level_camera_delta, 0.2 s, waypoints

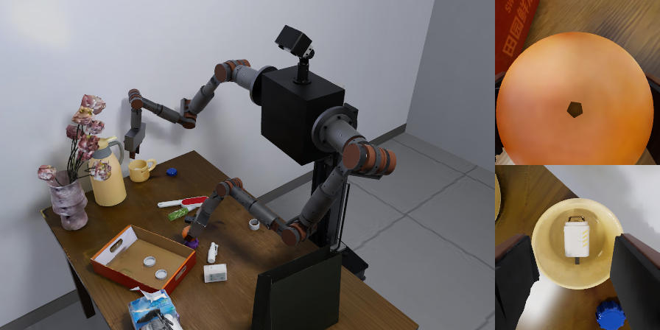R -556 1162 1797, -19 98 4, 20 0 98, 41. L -232 1237 1315, -49 87 10, 20 0 98, 61. Base. Head 0 50. Camera 1307, 0 56 83, 100 0 0

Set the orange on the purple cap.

R500500500500500500499 L500505500500500500495 B500500500 E500500
